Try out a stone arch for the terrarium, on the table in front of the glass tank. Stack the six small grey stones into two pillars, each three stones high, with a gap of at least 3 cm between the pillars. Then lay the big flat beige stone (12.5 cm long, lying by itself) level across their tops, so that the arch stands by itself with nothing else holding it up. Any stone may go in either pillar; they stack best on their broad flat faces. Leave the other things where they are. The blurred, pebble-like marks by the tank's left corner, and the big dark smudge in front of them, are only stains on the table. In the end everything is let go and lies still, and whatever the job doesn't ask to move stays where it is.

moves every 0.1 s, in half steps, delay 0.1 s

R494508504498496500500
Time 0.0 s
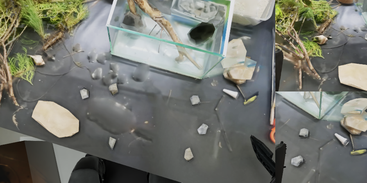C579 R572630258468556576592501538080e572626192 L432633257534527590594498465080e449641191

R488518509498490498500
R485524513498486498500
R485524515498486496500
R487524515498488496500
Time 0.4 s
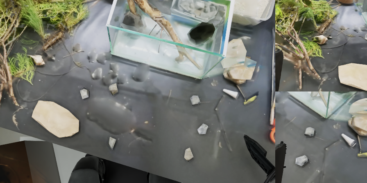C579 R569634260462557572589503545080e572627192 L432633257534527590594498465080e449641191

R487524515498488496500
R487524515498486494500
R485526515498486494500e508492502
R485524515498486494500e508490504
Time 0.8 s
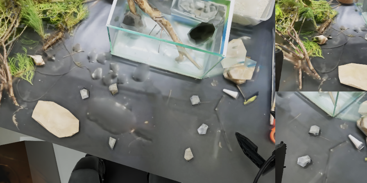C579 R567638262458559568586502551080e572627193 L432633257534527590594498465080e449641191

R483522515498484496500
R481522515498484498491
R485524515498484496491
R487524515498486494490
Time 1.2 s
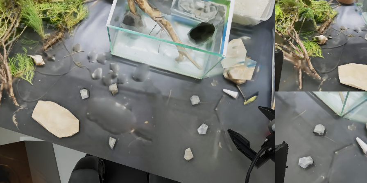C579 R563643264452561563581504559072e573627195 L432633257534527590594498465080e449641191

R485524515500486494495
R485522515500486494492
R485522515500486494494
R487522515500486494492
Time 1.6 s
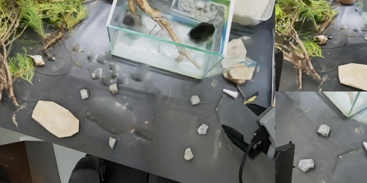C579 R561647267448562558576503565063e574627197 L432633257534527590594498465080e449641191

R485524515500486494495
R485522515500484494492
R485522515500484494495
R487522515500484494492
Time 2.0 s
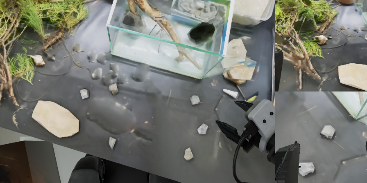C579 R558651269444564553570503571054e575628200 L432633257534527590594498465080e449641191

R485522515500486494494
R485522515500486494500
R485522515500484494500
R487522517500484494500
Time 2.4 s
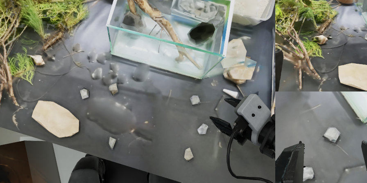C579 R555656271441566547565503576048e575628204 L432633257534527590594498465080e449641191

R487520515500486494500
R491514510500490494500
R490512508502490494500
R491510512502490494500
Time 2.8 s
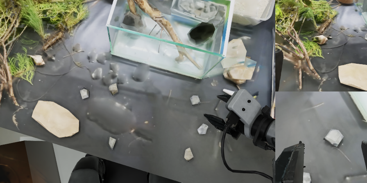C579 R553660273440568542560503580048e575629207 L432633257534527590594498465080e449641191

R493508512504490496500
R493508512502490496500
R492508510502490496500
R491506510502490496500
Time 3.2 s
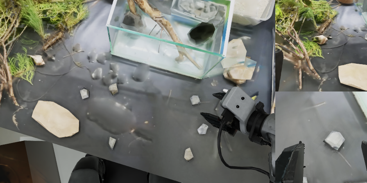C579 R551662274438568539556503583048e575629209 L432633257534527590594498465080e449641191

R494506508504492496500
R494504510504492496500
R494502510504492498500
R492502510504492498500
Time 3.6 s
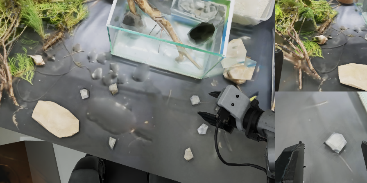C579 R550664275438569536553503585048e575630211 L432633257534527590594498465080e449641191

R494502510504494498500
R492500510504494498500
R492500510504494498500
R492500508504494498500
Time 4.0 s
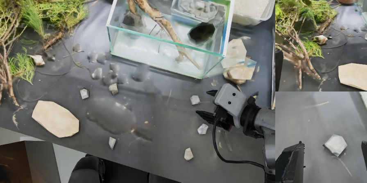C579 R549666276437570535551502586048e575630213 L432633257534527590594498465080e449641191

R492500510
R492500510
R492500510
R492500510
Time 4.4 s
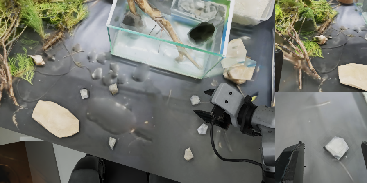C579 R548667276437570533549503587048e574631214 L432633257534527590594498465080e449641191

R493498512
R495496512
R496494510
R498494508
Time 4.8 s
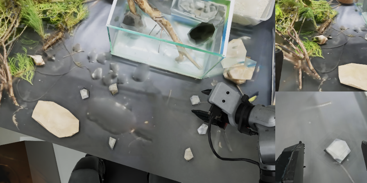C579 R548668277437570533549503587048e574631214 L432633257534527590594498465080e449641191

R498492508
R496492508
R496492508
R498494504
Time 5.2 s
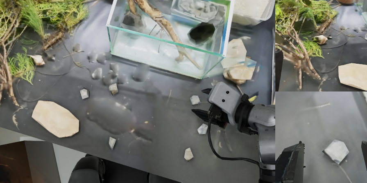C579 R547668277437570534549502587048e574631215 L432633257534527590594498465080e449641191

R500496502
hold
hold
hold
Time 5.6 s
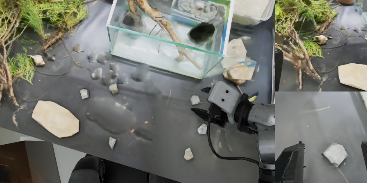C579 R547667278437570534548501588048e574631215 L432633257534527590594498465080e449641191

L510506500498506500500
L522512499496510502500
L528516497494514504500
L532518496492514504500e501482470
L532516496492516504500e496476466
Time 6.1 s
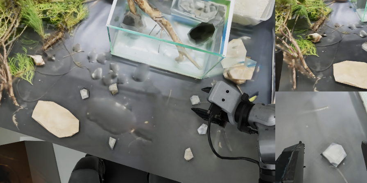C579 R547667278437570534548501588048e574631215 L435636256539531587592497460080e449641190

L538512498496518502500
R502510502498500496500 L536510502498516504500
R502520504496500494500 L534512500496516504500
R502528504494500490500 L532516496494514506500e495482480
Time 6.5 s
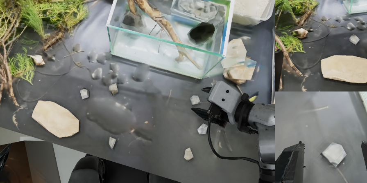C579 R548668278438571534548501587048e574631215 L441638256546534582587497452080e449638186

R500532502494500490500 L530518497494514506500e493480478
R500532502494500492500 L534514496496516504500
R500532502494500492500 L534510500496516504500
R498532502496500496500 L534512498494516504500
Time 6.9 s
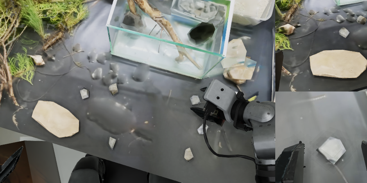C579 R548673279442575532549501587048e573632217 L446641256552538577583497445080e448636184

R496532500 L532516496494516506500
R496528500 L532518494494516506495e491484488
R498522500 L532518494494516506495e489482489
R498514500 L532516496496516506493
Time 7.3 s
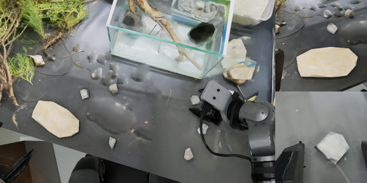C579 R548678279442576531549502587048e572633218 L451645255557543570578498438076e447635183

R496508500 L534512498498516504500
R494504500500498500460 L532514496496514506495
R494502500500498500460 L532516496494514506500
R494502500500498500466 L532516496494514508495
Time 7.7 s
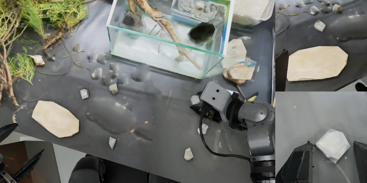C579 R548678279443576531549501587030e572633218 L457647255562545564572498431069e446633183

R494502500500498500471 L530518497494516508500
R496502500500498500471 L530518495494516506494
R498502500500500500471 L530516497496516506500e484488501
R498494492 L532514496496514506494e482488503
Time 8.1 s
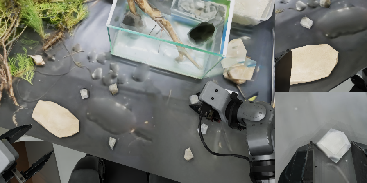C579 R548678279442576531548501588030e572633217 L462650254565550557566498425062e444633184

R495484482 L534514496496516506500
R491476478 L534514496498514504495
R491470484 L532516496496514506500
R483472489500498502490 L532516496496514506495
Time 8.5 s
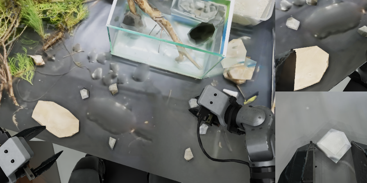C579 R546676276443576531549501587020e572633215 L467653254568554550560498420056e442632185

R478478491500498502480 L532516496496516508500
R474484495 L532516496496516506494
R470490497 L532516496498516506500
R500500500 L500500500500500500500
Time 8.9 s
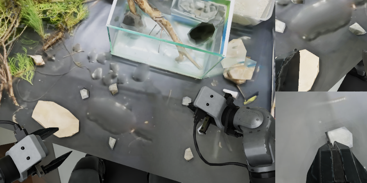C579 R542673275442576530548501588000e572633214 L472656253571557542552498415049e440632187

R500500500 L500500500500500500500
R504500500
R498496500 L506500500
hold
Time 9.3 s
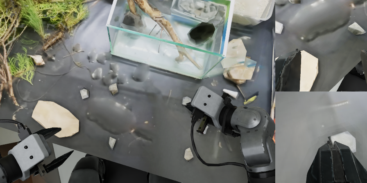C579 R542673275442576530547501588000e572633215 L472656253570557542552498415049e440632187

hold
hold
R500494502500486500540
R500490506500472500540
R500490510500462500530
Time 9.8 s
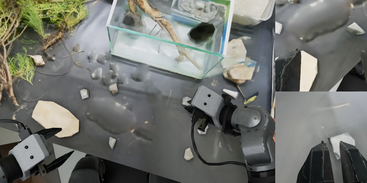C579 R542672276441576527542500591030e573632217 L472656253570557542552498415049e440632187

R500492508500460500510
R500502506498460500500
R502508506498460500500
R504518502498472500500
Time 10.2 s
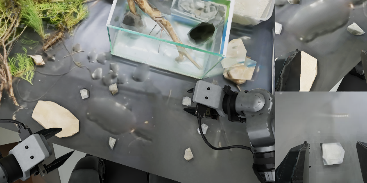C579 R541671278435575512518500598040e573631224 L472656253570557542552498415049e439632187

R506526500498482498500 Le490490498
R502528498498492500500 Le490488498
R502528500e499496512
R502524500e502494508
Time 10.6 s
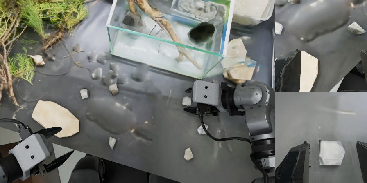C579 R542676278435576506511502599040e572631228 L472656254570557542552499414049e438631188

R502520502
R500510502
R500502504
R500502502500502500460
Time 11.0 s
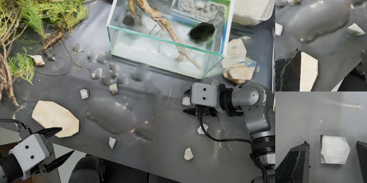C579 R542678278435576506510501600040e572630229 L472656254570557542552499415049e438631187

R500502500500502500460
R500502498498500500474
R500502498498500500477
R500502498498500500477 L502506510498498502500e487494511
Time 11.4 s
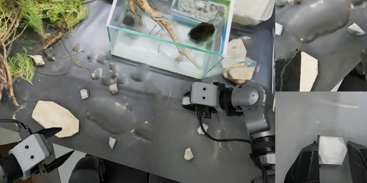C579 R542678278435576507510500599024e572630229 L472656254570557542552499415049e438631188

R500502498498500500477 L503510520498496504500e481498521
R498492494 L507514526496494504500
R497482488 L507514528496492502500
R489474487500502500490 L505514526496494504500
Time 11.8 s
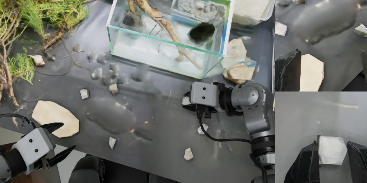C579 R541678277435576505511502599024e572630228 L473658258568559543554499416049e436631192

R484466497 L505516526496494504500
R476468507506506502490e512488493 L503516528496494506500
R474474509506508502490e508492498 L503516528496492506500
R470484507502508500490 L503516528496492506500
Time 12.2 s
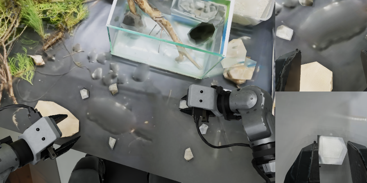C579 R538674276435576507513502599024e574629226 L475660262566561544557499418049e435634198

R466490510502506500490 L503516528496492506500
R467492512502506502490 L503518528494494506500e494506536
R467494514504506500490 L501516528496494506500e494506536
R469496516504508500490 L503516528496494506500
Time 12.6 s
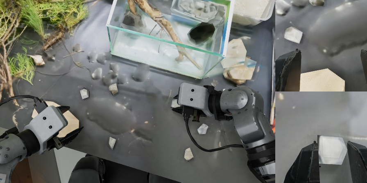C579 R532674276435575509517503598024e573630227 L476662267562564545560499420049e435636204

R469496516506506498490 L505514528496492504500
R471496515504506498490 L505514530496492504500
R471494515504506498490 L505514528496492504500
R481494513504504500490 L503508520498496504500
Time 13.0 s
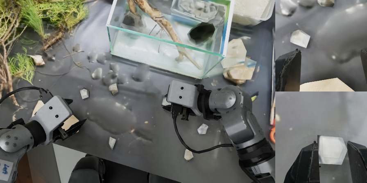C579 R527674278436576511521504598024e571632228 L477665272559566546562498422049e435637209

R483496511506504500490 L501508520498496504500
R481494513506504500490 L501506522500496504500
R479494511506504500490 L501506524500494504500
R481494511 L501506522500494504500
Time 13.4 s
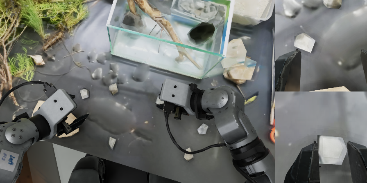C579 R524674278436575513524504597024e569633229 L478666274557568546564498423049e436639213

R483494511504502498490 L501504522500494504500
R483492513504502498490 L499502522500496504500
R485492511506504498490 L501502520
R486494509506502500490 L501502520502496504500
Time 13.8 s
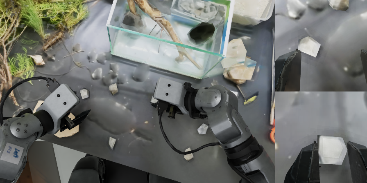C579 R521674279437576514526504596024e568634230 L478668277555570545565498424049e437640216

R486494509 L501502518
R486494509504502500490 L501500518
R489494511 L499498518502496502500
R489492511 L501496520
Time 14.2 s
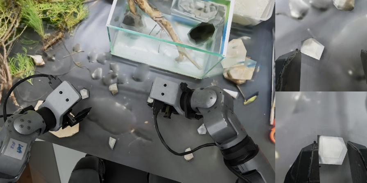C579 R519674279437576515528504596024e567635230 L479669278554571546566498425049e438640218

R488492509506502500490 L501496518502496504500
R488492509 L501498518
R487492511 L501498518
R488494509 L501498518
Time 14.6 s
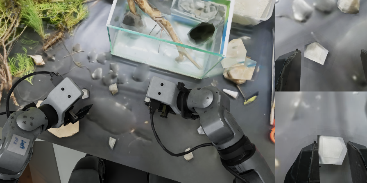C579 R517674279437576516529504596024e566635231 L479670280552572546567498426049e438640219

R486492509 L501496518
R488492509 L501494520
R487492511 L503494520
R489492511 L503494518
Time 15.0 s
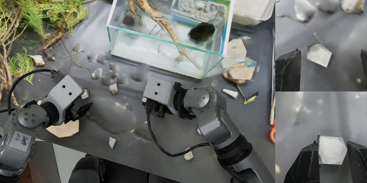C579 R516674280437576516529504596024e565636231 L479671281552572546568498426049e439641220

R492492508 L503492516
R498494508 L501490514
R498492508 L501490514
R498492508 L501490512
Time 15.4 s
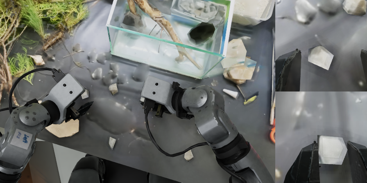C579 R515674280437576516529504596024e564636232 L479671281552572546567498426049e439641221

R498492508 L501490512
R496492508 L500492508
R498494506 L500494506
R498496504 L500496504
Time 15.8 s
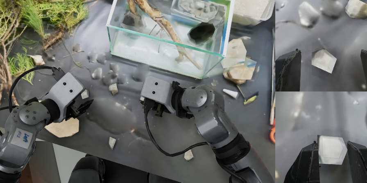C579 R515674280437576517528502596024e564636232 L479670282552572547568499426049e439641222

L500496502
hold
hold
hold
hold
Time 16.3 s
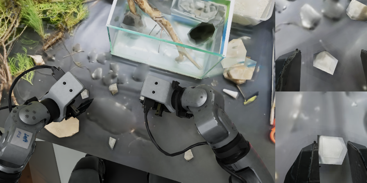C579 R515674281437576518528501596024e564636232 L479670283552571548568500426049e439641222

hold
R500506500
R498512502
R500518500
R502520498
R500520496
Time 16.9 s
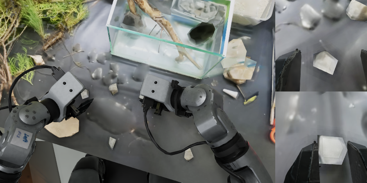C579 R514675282437575519529500596024e563636232 L479670283552571547568500426049e439641222

R502522494
R502520494
R502516492
R500512492
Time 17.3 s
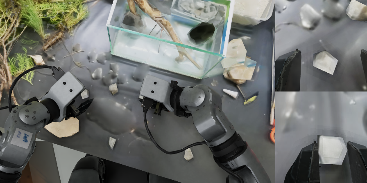C579 R514677282437575519529500596024e563637232 L479670283552571547568500426049e439641222

R502510492
R502508494496502498519
R502506494496502498519
R502506494496502498516
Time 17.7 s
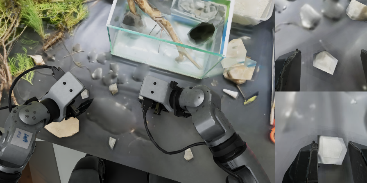C579 R515677282437575519529501596039e563637232 L479670283552571547568500426049e439641222

R500504494
R506494494
R512482493
R518476493
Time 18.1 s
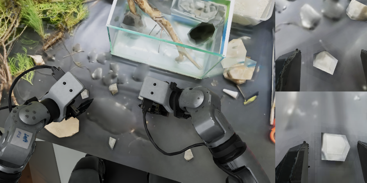C579 R515677281438576518529501596041e564636231 L479670283552571547568500426049e439641222

R522474495
R522476491 L500510502498500500494
R523478489 L498520504500500500494
R527482489500502504500 L498528506
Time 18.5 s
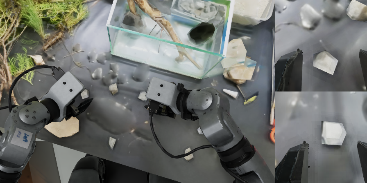C579 R519674279438576519529501596041e567635229 L479670283552571547568499426044e439641222

R527484489500504504500 L498530504
R527486489502504504500 L498532502
R525488489502504504500 L498532500
R527490489502504504500 L498530498
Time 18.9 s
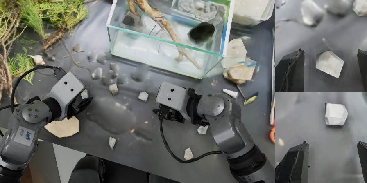C579 R524672276438576520532501595041e570634225 L479675284552571548568500426044e440642221

R527490489502504506500 L498526498
R527490489502504504500 L500518498
R527490489502504504500 L500512498
R527490489 L500508496498500500460
